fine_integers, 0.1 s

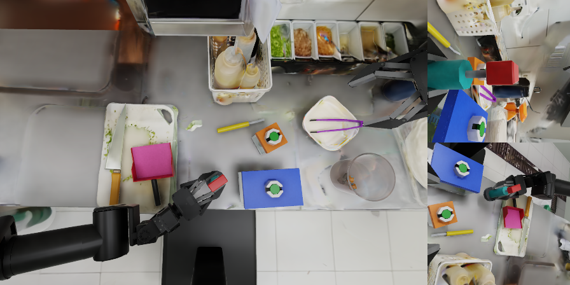R 416 -274 346, -17 69 -71, 97 24 0, 69. L 268 -20 127, 57 -80 -15, -81 -58 -1, 30. Camera 293 -6 707, 14 -1 -99, 0 -100 1
41562,-27365,34613,-15107,-19275,-6257,6927,26801,-2006,12697,17921,-9356,15446,2998

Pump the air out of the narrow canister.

41566,-27368,34621,-15096,-19274,-6270,6968,26921,-2067,11733,17981,-9161,15567,1860
